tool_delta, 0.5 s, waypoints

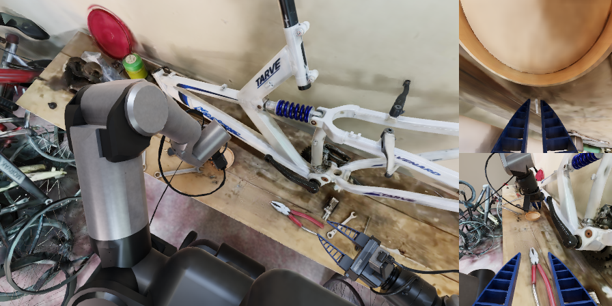R 264 655 -13, -70 31 64, 68 0 74, 41. L -73 795 331, -5 88 46, -88 18 -43, 15. Camera 809, 0 95 31, 100 0 0

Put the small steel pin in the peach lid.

R500499500500500500499 L501500503500500500485
